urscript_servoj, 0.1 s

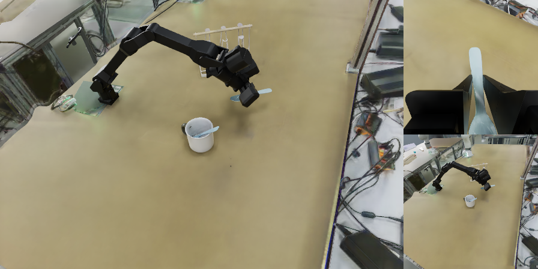R joints 7 138 116 -31 -21 -24, 592 137 92, 53 43 -74, 62 -78 -1, 13. Camera 799 -608 766, -34 56 -76, 91 41 -10
servoj([0.1269, 2.4039, 2.0310, -0.5361, -0.3652, -0.4106])
rq_move(216)

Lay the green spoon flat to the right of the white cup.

servoj([0.0256, 2.2566, 1.9233, -0.5800, -0.3735, -0.4226])
rq_move(255)
